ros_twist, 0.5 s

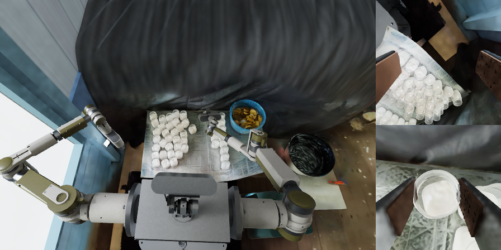R 721 -142 81, 61 10 -79, 16 -99 1, 45. L 369 410 319, -2 1 -100, 64 77 0, 84. Camera -33 0 1461, 43 0 -90, 3 -100 2

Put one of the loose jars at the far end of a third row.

right_twist: {linear: {x: -0.002, y: -0.001, z: -0.003}, angular: {x: 0.00, y: 0.00, z: 0.00}}
right_gripper: {position: 0.060}
left_twist: {linear: {x: 0.000, y: 0.000, z: 0.000}, angular: {x: 0.00, y: 0.00, z: 0.00}}
left_gripper: {position: 0.083}
